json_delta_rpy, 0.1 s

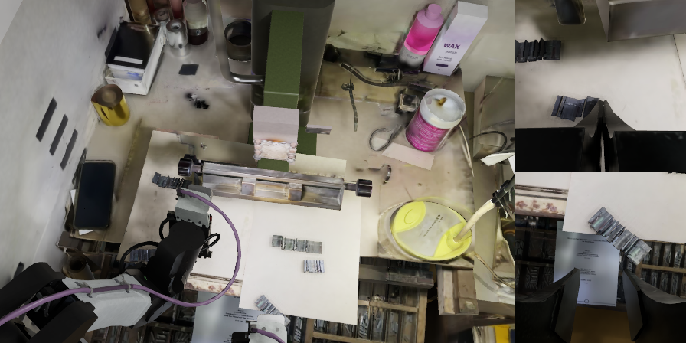R 100 -58 17, 86 5 -51, 6 -100 0, 46. L 309 79 20, 88 -14 -46, -15 -99 2, 0. Camera 9 -44 901, 43 2 -90, 9 -100 2

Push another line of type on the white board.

{"right": {"position": {"x": 1.6, "y": -1.2, "z": -0.5}, "grip": 0.54}, "left": {"position": {"x": 1.1, "y": 4.1, "z": -0.3}, "rotation": {"roll": 0.1, "pitch": -0.1, "yaw": 1.6}}}
